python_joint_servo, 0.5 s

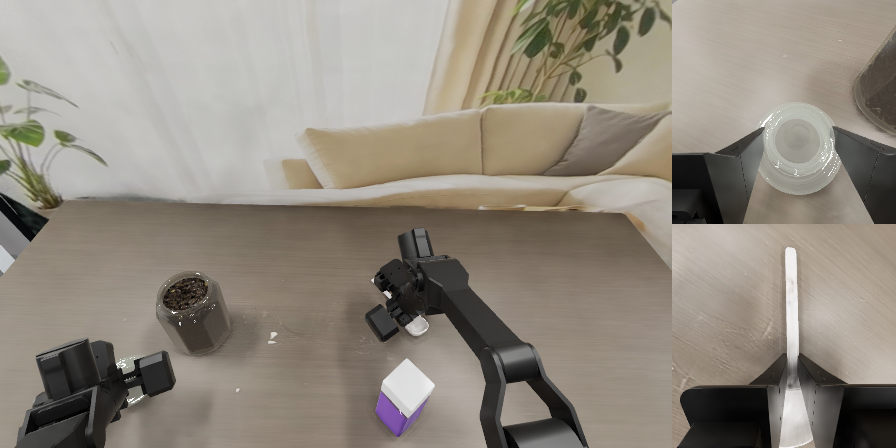R joints 11 137 113 -45 0 -26, 536 -117 17, 35 6 -93, 58 -80 16, 7. L joints 26 92 41 5 0 0, 355 398 44, 63 31 -71, 44 -90 -1, 57. Camera 106 17 686, 72 2 -70, 5 -100 2
right.servo_j([0.199, 2.388, 1.971, -0.788, 0.007, -0.456])
right.gripper.move(0.007)
left.servo_j([0.459, 1.602, 0.710, 0.094, -0.006, 0.004])
left.gripper.move(0.057)

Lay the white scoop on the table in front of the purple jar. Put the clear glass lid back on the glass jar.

right.servo_j([0.200, 2.376, 1.996, -0.827, 0.007, -0.456])
right.gripper.move(0.000)
left.servo_j([0.457, 1.545, 0.760, -0.012, -0.007, 0.002])
left.gripper.move(0.047)
